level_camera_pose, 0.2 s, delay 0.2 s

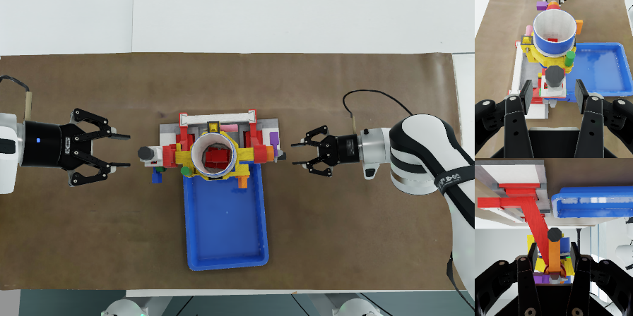R 162 721 95, -91 42 -4, 5 0 -100, 48. L -232 517 75, 70 71 2, 5 -2 -100, 54. Camera 858, 0 99 12, 100 0 0
R541680274409542496505500400048 L442629269570571502505498400054

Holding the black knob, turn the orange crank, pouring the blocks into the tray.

R537682274409542496505500400048 L445632269571571502505498400054
